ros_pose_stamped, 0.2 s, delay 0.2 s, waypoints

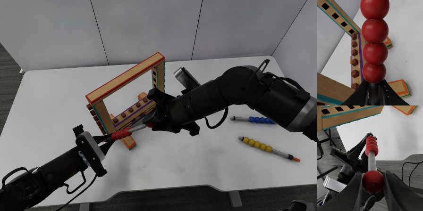R 219 16 292, 11 69 -71, -31 -66 -69, 23. L 238 143 168, 66 -58 -47, -74 -40 -54, 10. Camera -3 8 704, 54 -2 -84, -5 -100 -1
right_pose: {position: {x: 0.2186, y: 0.0158, z: 0.2921}, orientation: {x: -0.910, y: 0.166, z: 0.008, w: 0.379}}
right_gripper: {position: 0.0227}
left_pose: {position: {x: 0.2383, y: 0.1427, z: 0.1678}, orientation: {x: 0.660, y: -0.547, z: 0.514, w: 0.016}}
left_gripper: {position: 0.0098}

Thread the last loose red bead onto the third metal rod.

right_pose: {position: {x: 0.2191, y: 0.0139, z: 0.2942}, orientation: {x: -0.910, y: 0.167, z: 0.001, w: 0.379}}
right_gripper: {position: 0.0000}
left_pose: {position: {x: 0.2405, y: 0.1476, z: 0.1651}, orientation: {x: 0.667, y: -0.541, z: 0.512, w: 0.009}}
left_gripper: {position: 0.0000}
